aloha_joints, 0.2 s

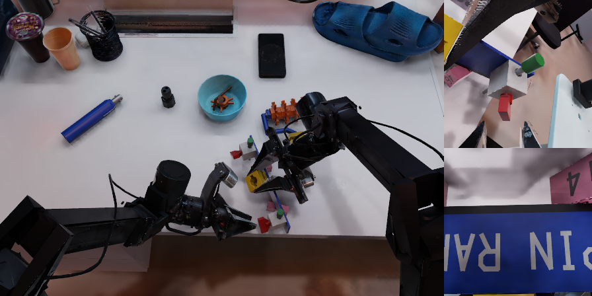R joints 18 123 94 -62 -52 86, 335 -36 76, -29 74 -61, -93 -37 0, 34. L joints -35 104 40 26 50 -18, 252 -21 69, -1 -93 -37, -65 -28 71, 25. Camera 17 -3 843, 46 5 -89, 5 -100 -3
[-0.603, 1.807, 0.705, 0.459, 0.873, -0.316, 0.28, 0.312, 2.153, 1.634, -1.078, -0.916, 1.495, 0.39]

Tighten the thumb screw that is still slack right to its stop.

[-0.601, 1.838, 0.700, 0.513, 0.906, -0.332, 0.30, 0.312, 2.153, 1.634, -1.078, -0.916, 1.495, 0.26]
